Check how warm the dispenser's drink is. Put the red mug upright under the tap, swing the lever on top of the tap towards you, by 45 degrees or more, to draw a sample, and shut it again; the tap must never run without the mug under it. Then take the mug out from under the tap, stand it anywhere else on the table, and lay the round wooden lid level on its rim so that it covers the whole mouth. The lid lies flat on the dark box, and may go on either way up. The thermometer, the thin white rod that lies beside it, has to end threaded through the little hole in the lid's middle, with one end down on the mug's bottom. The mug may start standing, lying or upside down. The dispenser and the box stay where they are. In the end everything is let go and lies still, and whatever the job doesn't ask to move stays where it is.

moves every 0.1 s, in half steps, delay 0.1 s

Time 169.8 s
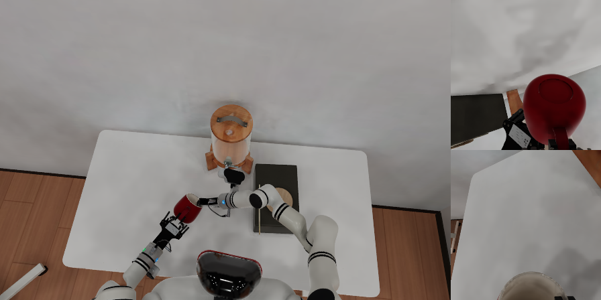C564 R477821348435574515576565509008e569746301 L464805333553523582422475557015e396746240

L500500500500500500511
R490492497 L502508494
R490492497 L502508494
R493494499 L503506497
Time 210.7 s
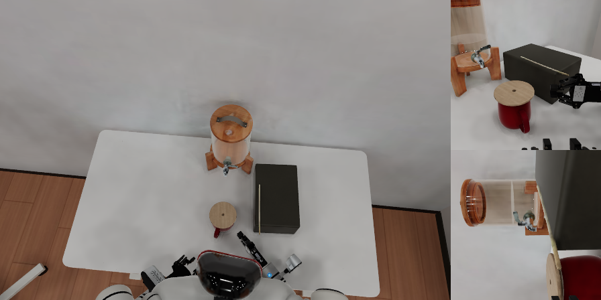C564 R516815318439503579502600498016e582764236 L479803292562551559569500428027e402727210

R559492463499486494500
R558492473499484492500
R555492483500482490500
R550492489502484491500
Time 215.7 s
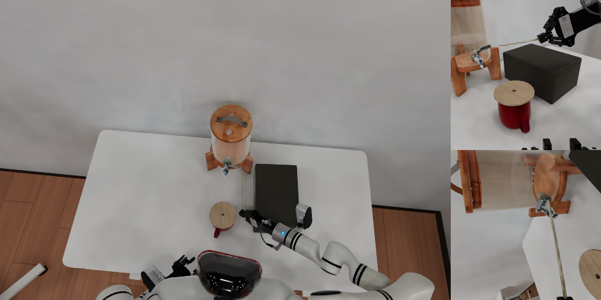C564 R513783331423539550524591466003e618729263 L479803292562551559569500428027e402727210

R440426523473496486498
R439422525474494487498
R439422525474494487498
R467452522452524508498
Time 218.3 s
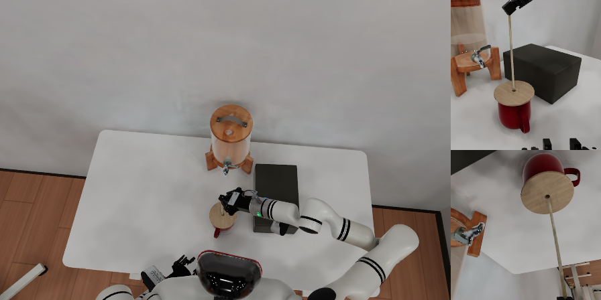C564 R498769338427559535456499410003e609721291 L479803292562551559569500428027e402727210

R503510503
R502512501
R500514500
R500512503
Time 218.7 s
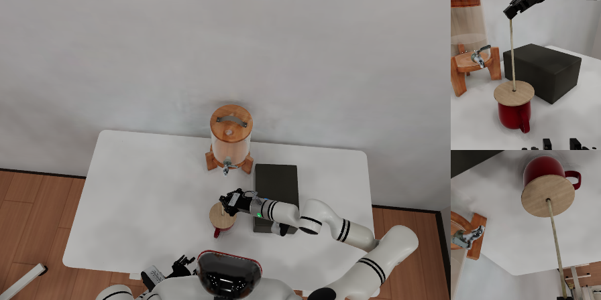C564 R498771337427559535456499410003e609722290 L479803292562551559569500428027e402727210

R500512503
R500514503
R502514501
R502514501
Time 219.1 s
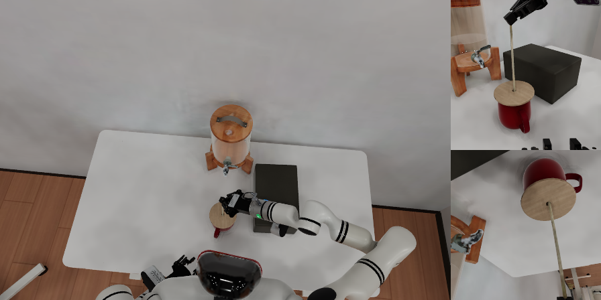C564 R498774337427559535456499410003e609724290 L479803292562551559569500428027e402727210

R500508503
hold
hold
hold
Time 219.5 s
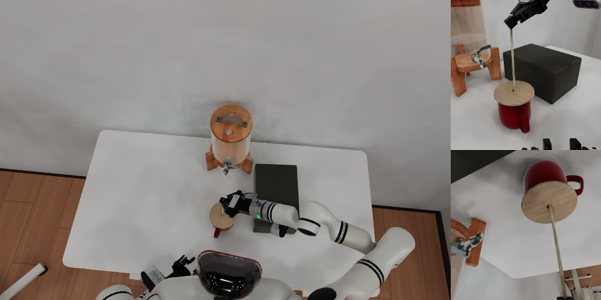C564 R499775338427559535456499410003e608725289 L479803292562551559569500428027e402727210

hold
R500522500
R500546500
R502558501
R500550503
R500532500
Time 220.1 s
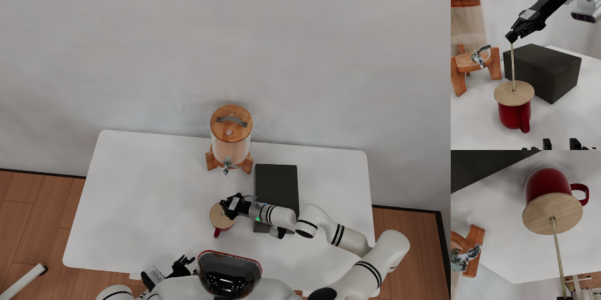C564 R499784338427559535456499410003e607730287 L479803292562551559569500428027e402727210

R500526500
R502526501
R502526501
R502520501
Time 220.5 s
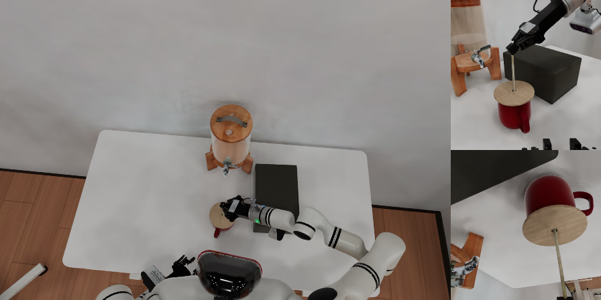C564 R499790338427559535456499410003e607733286 L479803292562551559569500428027e402727210

R500516500
R500510500
R500510500
R502514501
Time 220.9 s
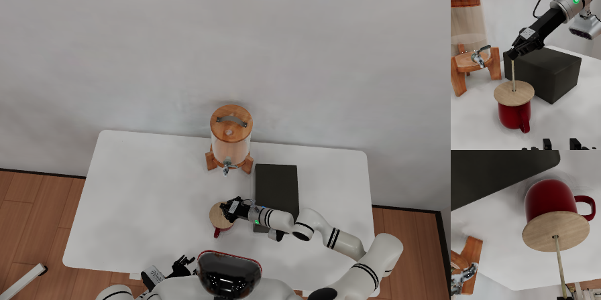C564 R498792338427558535456499410003e606735286 L479803292562551559569500428027e402727210

R502516501
R500512500
R501506498
hold
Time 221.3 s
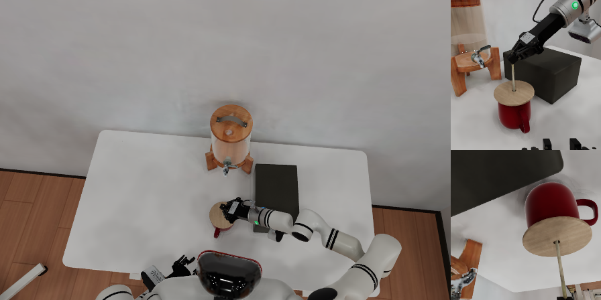C564 R499795338427558535456499410003e606736286 L479803292562551559569500428027e402727210

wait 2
R502502501500500500520
R502502501500500500520
R502500501500502500514
hold
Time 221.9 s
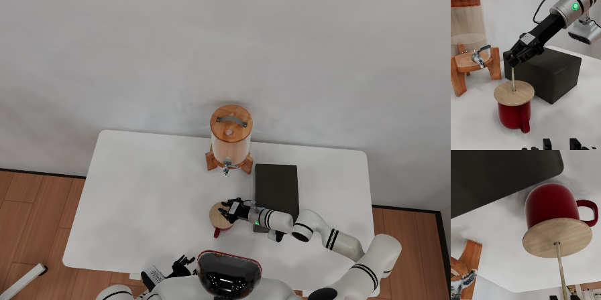C564 R499795338427558535456499410020e606736285 L479803292562551559569500428027e402727210

hold
hold
hold
R526480487
R551458475
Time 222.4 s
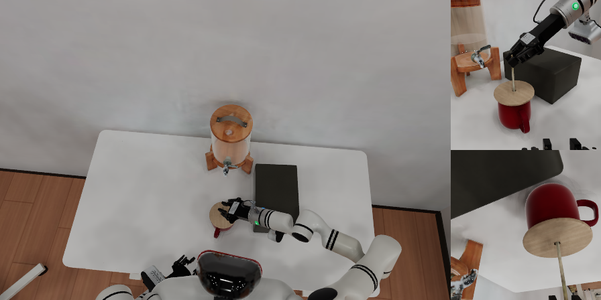C564 R499794337427558535456498410021e607735284 L479803292562551559569500428027e402727210

R567452475
R568452473
R543474486
R517496498
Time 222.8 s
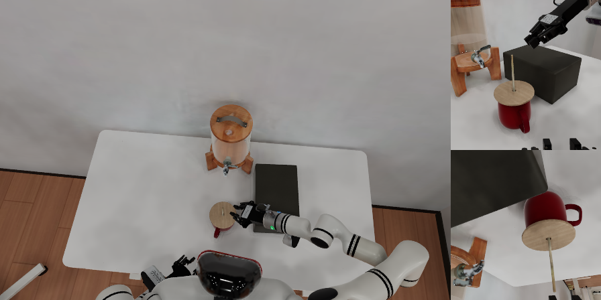C564 R510785332427558535456499410021e616723279 L479803292562551559569500428027e402727210

R503500500
hold
hold
hold
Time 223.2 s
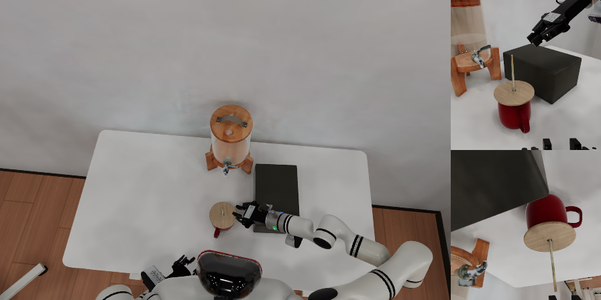C564 R511785332427558536455499411021e616721278 L479803292562551559569500428027e402727210

hold
hold
hold
hold
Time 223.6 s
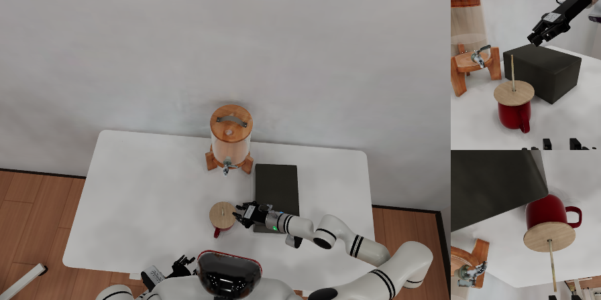C564 R511785332427558536455498411021e616721278 L479803292562551559569500428027e402727210

hold
hold
hold
hold
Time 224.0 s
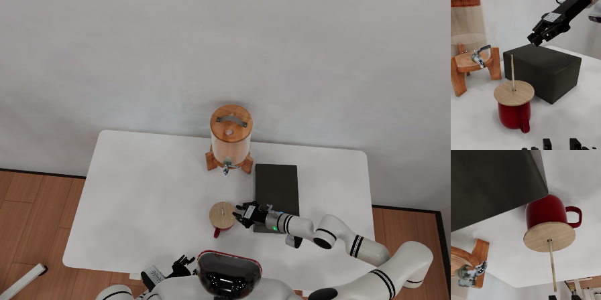C564 R511785332427558536455499411021e616721278 L479803292562551559569500428027e402727210

done
